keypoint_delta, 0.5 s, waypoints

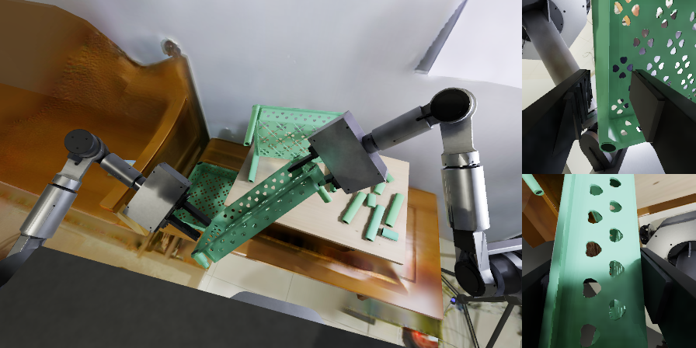R 85 480 312, -65 76 8, 59 56 -58, 47. L -158 566 224, 77 44 -45, 63 -52 57, 35. Base. Head 14 57. Camera 1003, -2 83 55, 100 2 0

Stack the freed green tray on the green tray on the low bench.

R500500500504504496496496504 L520511491497502497503497502 E500499
